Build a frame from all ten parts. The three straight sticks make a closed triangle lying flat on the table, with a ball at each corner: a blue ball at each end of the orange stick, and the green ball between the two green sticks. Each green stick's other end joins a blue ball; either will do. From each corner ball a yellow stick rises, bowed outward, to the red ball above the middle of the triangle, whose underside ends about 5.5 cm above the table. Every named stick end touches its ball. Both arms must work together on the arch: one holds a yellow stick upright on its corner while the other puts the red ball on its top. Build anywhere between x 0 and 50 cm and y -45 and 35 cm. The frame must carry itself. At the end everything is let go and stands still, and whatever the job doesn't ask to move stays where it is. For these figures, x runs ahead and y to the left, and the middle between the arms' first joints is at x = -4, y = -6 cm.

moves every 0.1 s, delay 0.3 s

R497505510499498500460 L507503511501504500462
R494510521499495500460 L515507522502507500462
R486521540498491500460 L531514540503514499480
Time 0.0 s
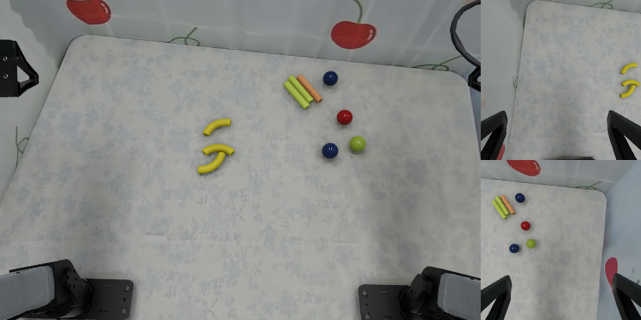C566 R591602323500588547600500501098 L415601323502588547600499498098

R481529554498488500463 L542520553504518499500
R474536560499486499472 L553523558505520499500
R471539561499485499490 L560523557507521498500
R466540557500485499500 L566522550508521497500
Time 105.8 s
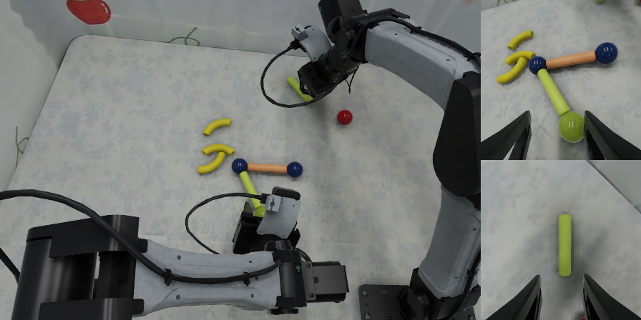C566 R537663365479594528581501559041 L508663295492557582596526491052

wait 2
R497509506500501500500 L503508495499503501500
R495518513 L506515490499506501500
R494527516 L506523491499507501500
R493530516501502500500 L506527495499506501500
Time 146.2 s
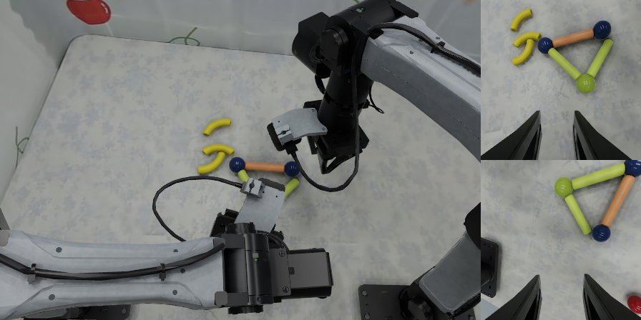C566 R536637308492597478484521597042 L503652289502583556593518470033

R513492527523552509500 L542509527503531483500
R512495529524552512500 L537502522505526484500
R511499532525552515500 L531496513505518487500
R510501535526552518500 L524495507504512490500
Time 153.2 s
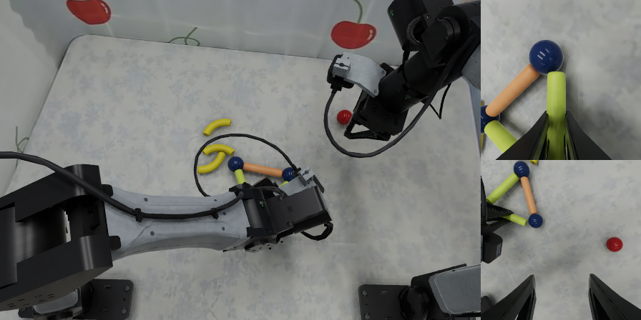C566 R546637323466594499531512594052 L515672303515582556557540428016

R443551480491462524500 L499490504516502500490
R456539482494472521500 L500495504512500498490
R467529484495480518500 L502498504509499497490
R480514487496488513500 L503498504507499497490
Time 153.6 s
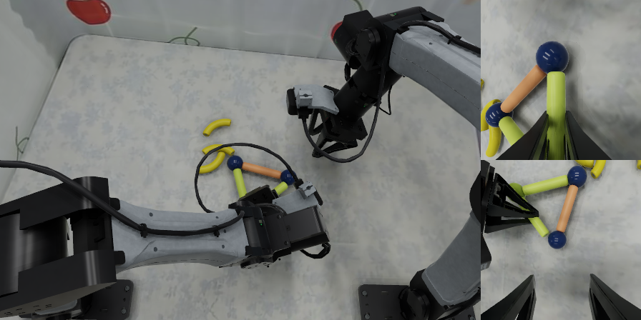C566 R530655320458585470484526595052 L514672303513573567550553432016

R489508488495494508500 L502498503505499497490
R495505489494497505500 L502497501504500498490
R497505488494499503500 L501496501504500498490
R498505488493499502500 L501496501504499498490
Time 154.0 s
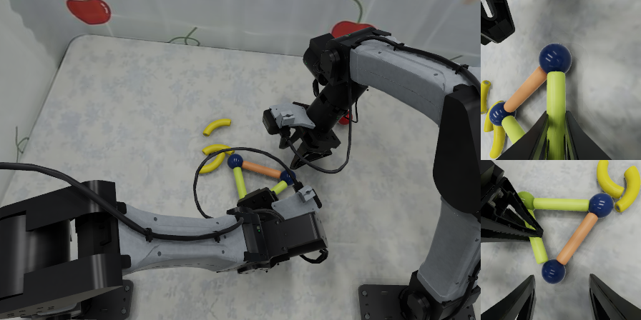C566 R522661319453580463465521591052 L514672304513570570551556434016

R498505487493500501500 L501496501503499498490
R499505488493500500500 L501496500503499498490
R500504490494500500500 L501497500
R501501493496500499500 L501498500
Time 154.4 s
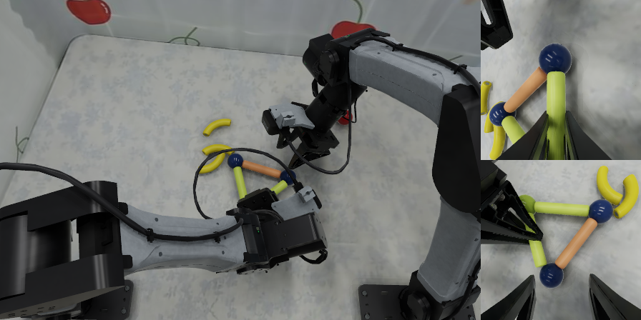C566 R522661319451579462463521591052 L514672304513569571551557435016

R502500495
R502499497
R501499498
hold
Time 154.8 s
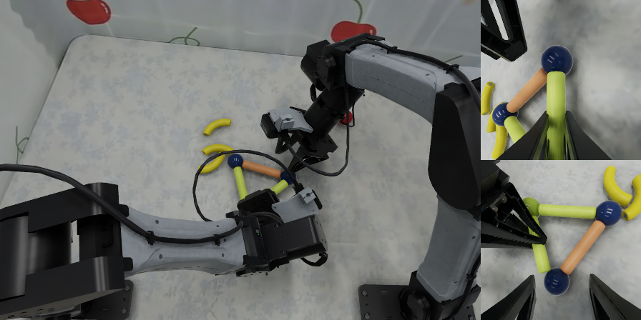C566 R521662316451577459463524590052 L514672304514568572551558436016

hold
hold
hold
hold
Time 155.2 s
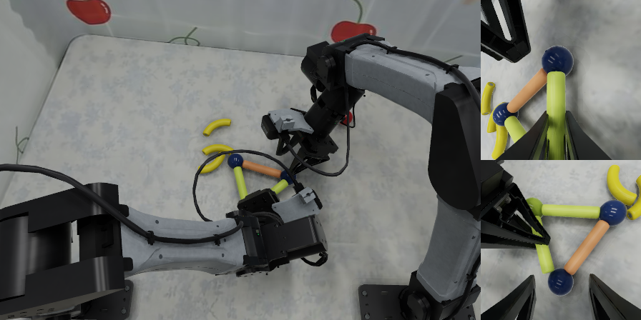C566 R522662316451577458463526589052 L514671304514567573552558437016

R502502501500505505500
R504504501499509510500
R507507501498515517500
R507505508500519522500
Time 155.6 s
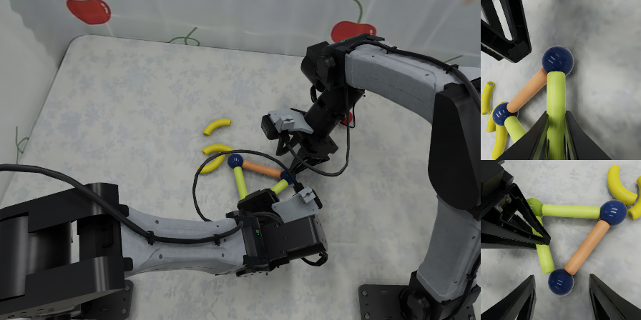C566 R522662315451576457463526589052 L514671304514567573552558437016

R504504510501519522500
R499506511503517521500
R494511510504511514500
R492515508504507509500
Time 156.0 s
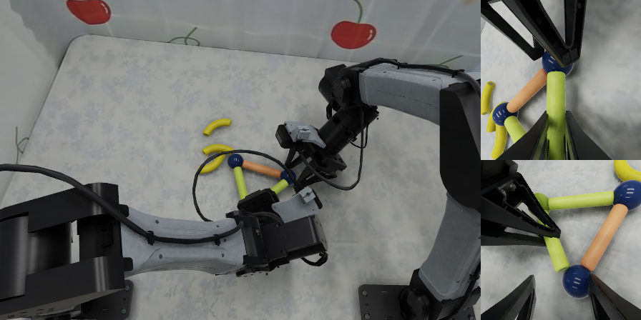C566 R526668311435564460474531591052 L514671304514567573552557437016

R491515507504503504500
R491515506503502503500
R493511505502501502500
R496506506502502502500
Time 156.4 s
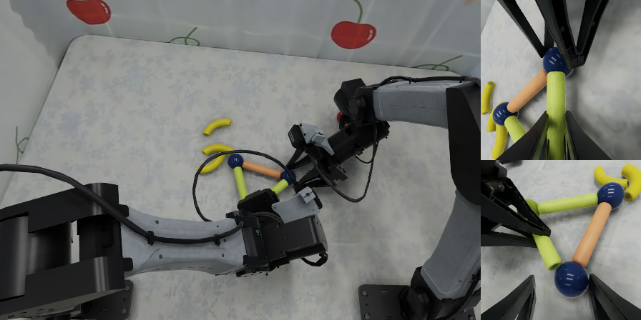C566 R525672312425557467480527594052 L514671304514567573552558437016

R497502507502502502500
R498501506502502502500
R498501506
R498501505
